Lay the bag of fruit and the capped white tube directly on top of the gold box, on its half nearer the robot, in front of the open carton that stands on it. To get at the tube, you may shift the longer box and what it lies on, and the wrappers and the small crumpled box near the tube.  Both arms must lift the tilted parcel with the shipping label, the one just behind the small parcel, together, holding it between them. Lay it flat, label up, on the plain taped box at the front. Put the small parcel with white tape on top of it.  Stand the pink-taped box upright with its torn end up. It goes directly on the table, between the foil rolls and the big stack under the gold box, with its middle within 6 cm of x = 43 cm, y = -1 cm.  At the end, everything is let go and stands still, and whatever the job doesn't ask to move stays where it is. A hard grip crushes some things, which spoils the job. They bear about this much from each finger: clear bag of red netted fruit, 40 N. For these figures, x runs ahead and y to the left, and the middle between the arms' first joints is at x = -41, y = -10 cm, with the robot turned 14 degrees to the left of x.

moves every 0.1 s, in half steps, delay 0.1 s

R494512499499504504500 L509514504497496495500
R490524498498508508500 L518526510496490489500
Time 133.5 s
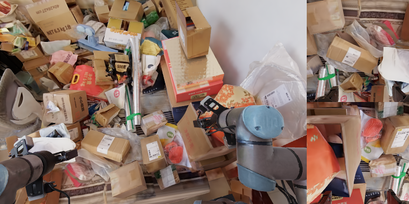C555 R551644329491588547402500482088 L405646296491589545402501478088

R476552497497518516500 L540556521490478479500
R466574497497524522500 L558582533486470468500
R452604494495534532491 L581612544480456459500
R442626492492542537491 L599636554474446451500
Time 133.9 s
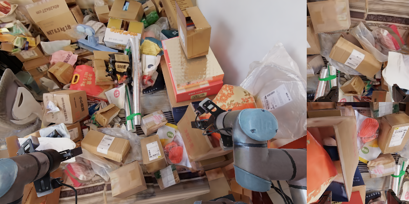C555 R549649329490588547401495488088 L409652298494591542405507471088

R435644490491548543476 L612654559468438448489
R431654489488552547476 L620664563465432445489
R429658489486554548468 L623668563460428446481
R427660488485554550470 L627670564456426448481
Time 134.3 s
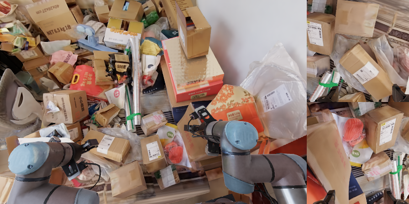C555 R541665328484587546403478507073 L421669305505595531418521447083

R427660488483556552465 L627670564451424451482
R425658488481556551468 L629670567447422452484
R425658488478558553461 L631668567440420454481
R423656487476560554465 L631668567436416456483
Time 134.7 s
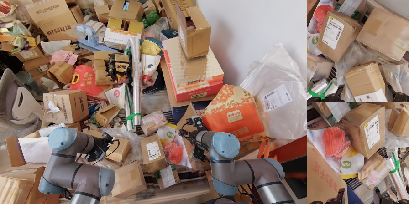C555 R532687327475586545416458533038 L439692314520597514448523418063

R425656488471564559472 L631668565427410460487
R425656486468568563478 L629664567418406462489
R435642486466568562490 L611648557415408467500
R445626488465566560500 L594632547414412473500
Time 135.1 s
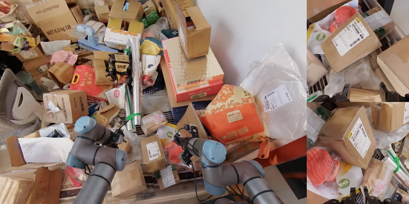C555 R523706327466584543440445559011 L454711322535593494484500401051

R461598490469554549500 L565602532425428480500
R475572493473544539500 L540576521437442487500
R487546495482528527500 L524550511457462491500
R492526498488518516500 L513528507472476496500
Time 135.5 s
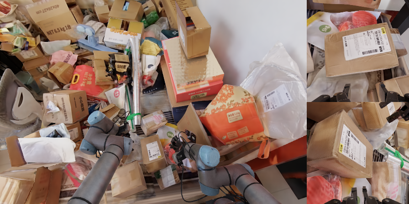C555 R519716326459582541464444575010 L462722325546587480510473404050

R496514499494510509500 L505516503486488497500
R498506500497504503500 L502508502492494498500
hold
hold
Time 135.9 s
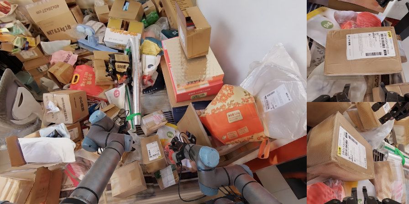C555 R518719325458581541471445579010 L463725326549584477516465408050

hold
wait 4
R497512505 L507512497
R492524509 L511524494
R482550517 L521550488
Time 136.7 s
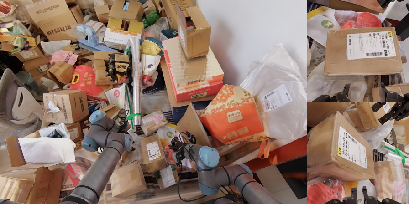C555 R518719326457581541471445579010 L463725326549584476517464408050

R473572523 L531574480
R463592529 L540594476
R458606534 L545608473
R458604532 L547606473498498500500
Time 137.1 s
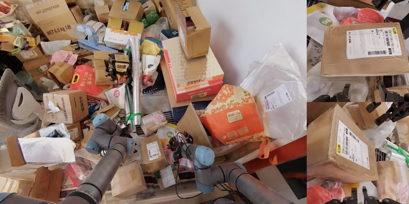C555 R515727328457581541471445579010 L466733325549584476516464408050

R459596530 L546600475
R461572520 L543572483
R463550510 L539546490
R472530504 L528526496
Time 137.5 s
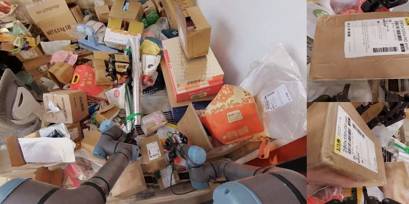C555 R510738332457581540471446579010 L471744322549584476517464408050

R482516500 L519512498
R490508500 L511506498
R494502501 L507504497
L504502499
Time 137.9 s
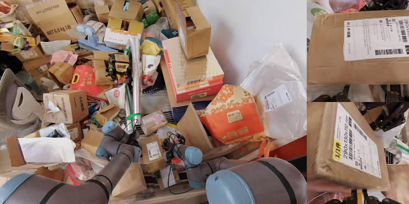C555 R508741332458581541471445579010 L473746322549584476517464408050

L504502499
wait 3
R498500498 L504500499
L506500499
R498488500502498502500 L508486502503500503500
R498476500503498505500 L507474504505500503500
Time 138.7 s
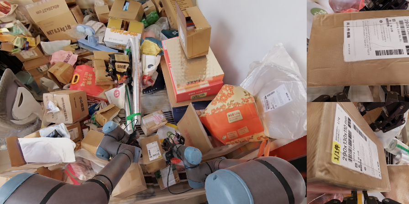C555 R507741332458581541471445579010 L474747322549584476518464409050

R500454502507498508500 L505448505509502506500
R501432504510498510500 L506424510512502509500
R497406503515496514500 L503396507516500512500
R495384505519496516500 L501372504519496514500
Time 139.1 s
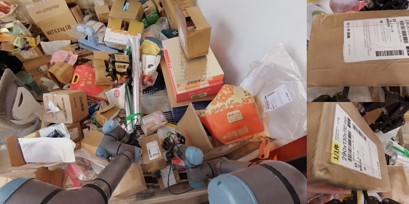C555 R507737333456579542472443577010 L474742322547586478518467408050

R489368502522490519500 L495352497523492517500
R482358496522486521500 L490340488524488520500
R477356491524482522500 L487336477524484520500
R472354488524478523500 L482336470524480522500
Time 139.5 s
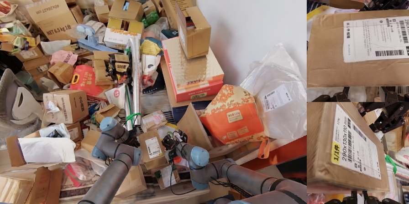C555 R506722333449572547475435571010 L473726322541590487523476406050

R460368477520474521500 L474352451522474519500
R448382466518468520500 L465368435521470519500
R429406448514462519500 L452394410517464518500
R414426434513456517500 L442418389513458515500
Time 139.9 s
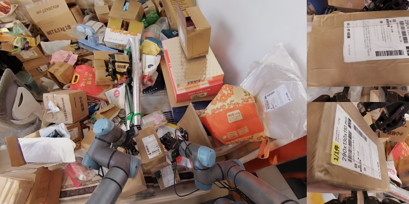C555 R501706331438563548474427563010 L469708317533594499535487407050

R402446422511452517500 L433438373512454513500
R394458412509450514500 L429454366510452512500
R390476405506450511500 L426474361506452510500
R387492398504452509500 L424490359505454507500
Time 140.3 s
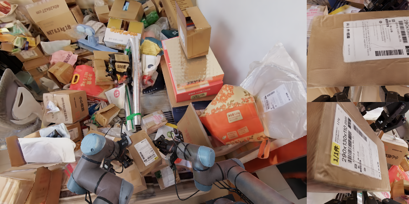C555 R489699322425556536467422553010 L460699301525596510554495416050

R386506394503456507500 L422508358503458505500
R387518390501458506500 L422520358502460502500
R394522395501462504500 L428526370502464502500
R403524401501466504500 L433528381502468500500
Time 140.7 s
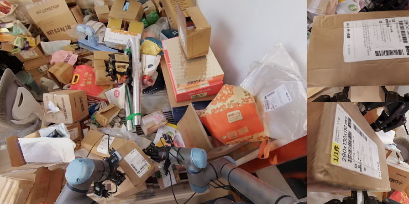C555 R475700309419554522460420546010 L451700284521597515568497427050

R418520417500472502500 L445524402502474500500
R433516430500476502500 L456520421502480500500
R455510451500484502500 L471514447502486500500
R472506469500490502500 L482508468500492500500
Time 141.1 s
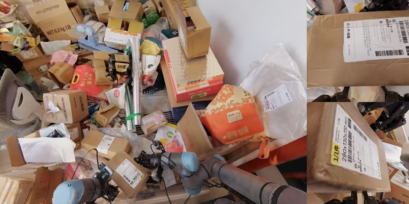C555 R466703300416553513456420541010 L444703273518597518576497435050

R485502483500494502500 L491504484
R492498490 L497502493
R495496493
R497496493
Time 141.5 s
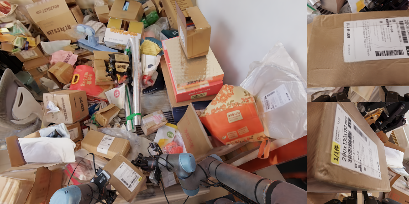C555 R464704299416553512455420540010 L443704271518597518577497436050

R499494496
R499494496
R499496496 L502500500
R499500496 L502502500
R499502496 L502504500
R499502496 L502506500
R501504496 L502506500
R501504496 L502506502
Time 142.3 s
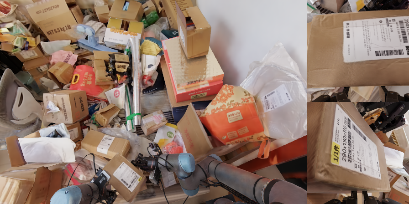C555 R464704299416553512455420540010 L442704270518597517577497436050

R501502494 L502504502
R501502496 L503504503
R501504496 L503504503
R501504496 L504506501
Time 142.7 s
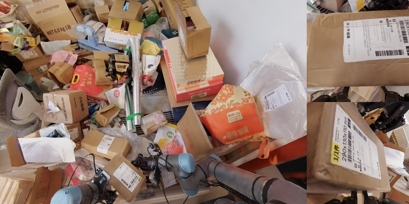C555 R464705298416553511455420540010 L442705270518597517577497436050

R501504496 L504506501
R501504496 L504508501
R501504496 L504508501
R501504496 L503506503
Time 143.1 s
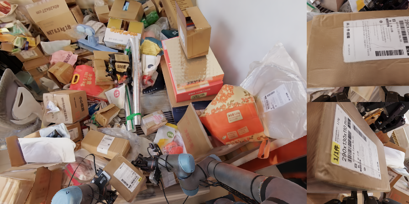C555 R464706298416553511455420540010 L442706270518597517577497436050

R501504496 L502504502
R501504496 L502504502
R500500500 L500500500
hold
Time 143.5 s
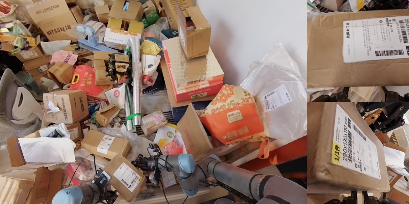C555 R463706299416552512456420540010 L442707270518597518577497436050

R502498500 L498498498
R503498503
R505496503 L497498495
R507496504 L497498497
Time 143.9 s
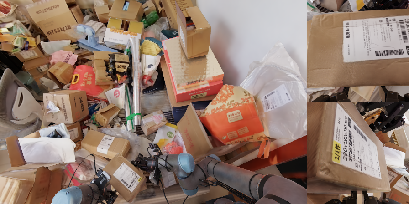C555 R463707299416552511456420540010 L442707270518597518577497436050

R505494503
R505494503
R503496503
R503496503
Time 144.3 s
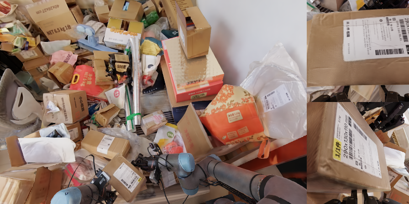C555 R464706299416553511455420540010 L442707270518597518577497436050

R510490510 L494494490
R517486518 L487490483
R518460520 L486462481
R518436520 L486436481
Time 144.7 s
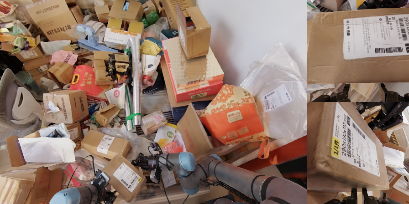C555 R465705300416552511455420540010 L441706269518597518577497436050

R515414517 L487414483
R513400515 L489402485
R512408513 L490410488
R508422510 L492424490
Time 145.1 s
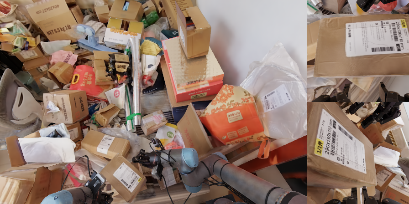C555 R466695302416552511455420540010 L439696267518597518577497436050

R507446506 L495448493
R503466503 L497468495
R502480502 L498482498
R502490502 L500492500
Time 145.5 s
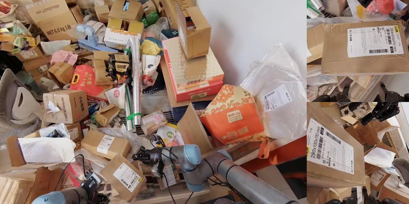C555 R467689303416552511455420540010 L439690266518597518577497436050

R502494502 L500496500
hold
hold
hold
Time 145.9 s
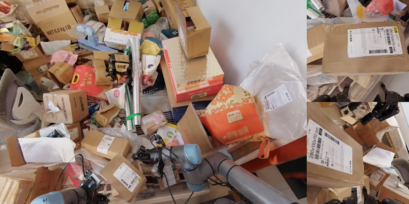C555 R467688303416552511455420540010 L439689266518597518577497436050

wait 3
R506504501500506498500 L491502514499504504500
R511504504499510496500 L482502529500508508500
R524508511497520493500 L462506563502518517500
R535512516494526490500 L443508592503528523500
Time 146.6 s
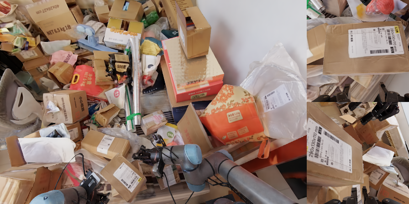C555 R468688303416553513456420541010 L438689267517597517576498435050

R550516523492536488500 L422514624504540529500
R562518528491544486500 L406520650503548535500
R567520531491550486500 L398524662502554539500
R571520534491552486500 L392528667499556541500
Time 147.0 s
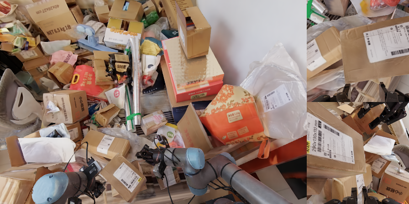C555 R474690307422558524459424550010 L429691283507598517563509423050

R574522534491556486500 L389534673497560542500
R576522535491558486500 L386538676495562544500
R580524538492562488494 L384544680493564543500
R584524538492564488494 L381550683490566545500
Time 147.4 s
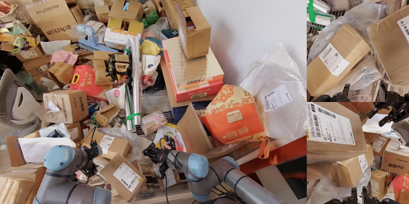C555 R483693311433564538467428562010 L416695303494599516539517410050

R588524539496566491492 L378554685486568546500
R590524540495568493490 L378558685484570546500
R594524541499570494495 L379562683480572547500
R596524541501572496500 L379564683475574548500
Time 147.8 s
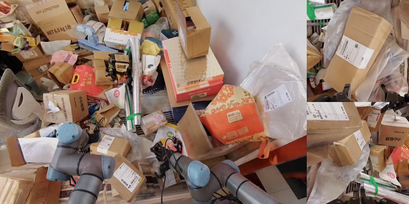C555 R492695315447567552481431569004 L403700323481597514513517402050

R599524544503576497500 L377568680471578549500
R601526544505578497500 L378570678467580548500
R603526545508580500500 L378576676461584549500
R605526545512580501500 L377580674455588550500
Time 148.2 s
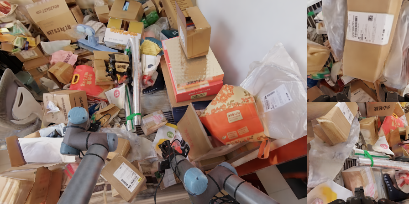C555 R504698321466567566502430572000 L389708344466593512479505402050

R594524541512572503500 L378588668444596553500
R585520535514562503500 L381594663435602556500
R560514523510544502500 L400596634429602552500
R540510515508530502500 L417594609428598550500
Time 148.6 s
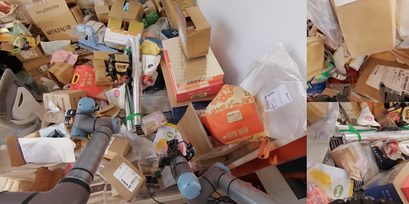C555 R516701326488564576523427565000 L374718365450586509445477420050

R523506507504516501500 L444580572438580540500
R512504503502508500500 L462568545448564532500
R506504501 L480546526465542521500
R502504500 L491528514477526513500
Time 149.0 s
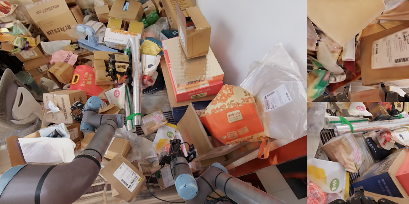C555 R519702328495562579529426560000 L366728375438579507429448452050

L496516507488514508500
L499508504493508505500
hold
hold
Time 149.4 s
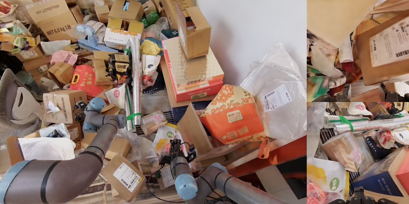C555 R520702328495562579530426560000 L365730376436576507428442462050

hold
hold
hold
hold
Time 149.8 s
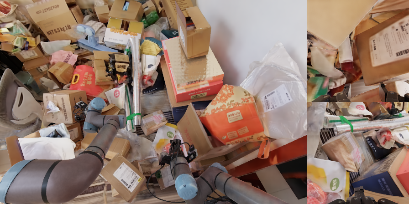C555 R520702328495562579529426560000 L365730376435576507428441464050

hold
L501514494502502500488
L502530490502506502488
L501556484501512504488
L503578478498516508490
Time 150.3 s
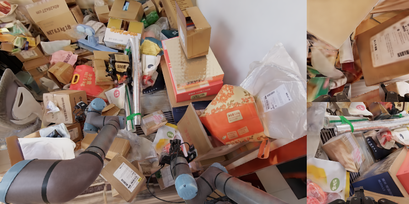C555 R520702328495562578529426560000 L365732376435576508427441464046

L500588482498516508500
L497590485499514506500
L494584490499510504500
L491576496500506502500
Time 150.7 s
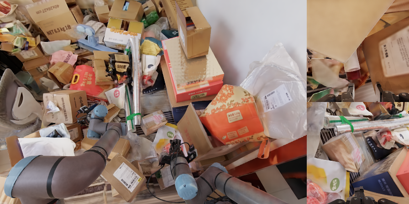C555 R520702328495562578529426560000 L365743374434574512427439469038

L490566500
L487558501
L487542501
L492528500
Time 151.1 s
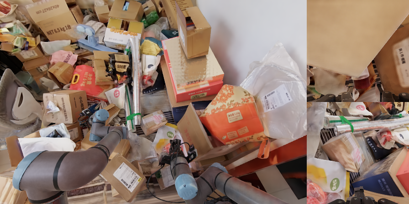C555 R520702328495562579529426560000 L364750374433574513427439470038

L494516501
L496508501
L496504499
hold
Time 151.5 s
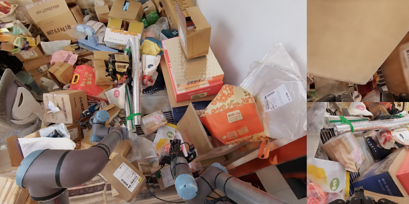C555 R520702328495562579529426560000 L364752374433574513427439470038

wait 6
L500498502
L499498504
L499498506
L498498508
L498500508
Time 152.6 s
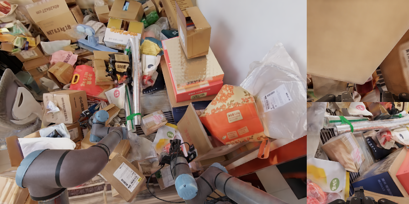C555 R520702328495562579529426560000 L363752374433574513427439470038

L498500508
L498500508
L498500508
L496502507
